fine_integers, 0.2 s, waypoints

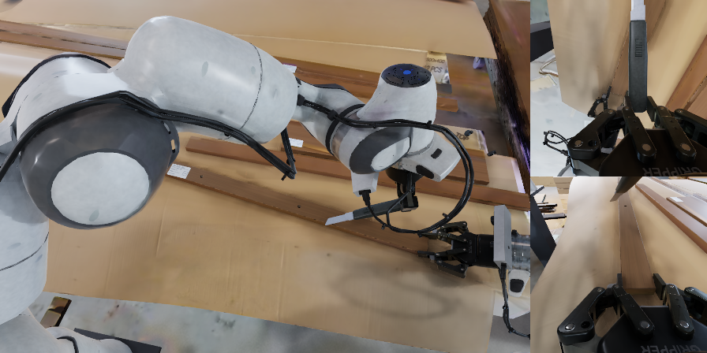R 421 -330 22, 14 89 -44, 99 -16 0, 49. L 444 -241 163, -2 -29 -96, 99 12 -5, 28. Camera 6 -20 812, 56 12 -82, 20 -98 -1
42065,-33012,2249,-16816,-14301,-10429,4858,44444,-24079,16283,19376,22059,-3475,2751

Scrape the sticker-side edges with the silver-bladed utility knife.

42071,-33010,2277,-16807,-14305,-10443,870,44470,-24395,16127,19451,21936,-3495,4
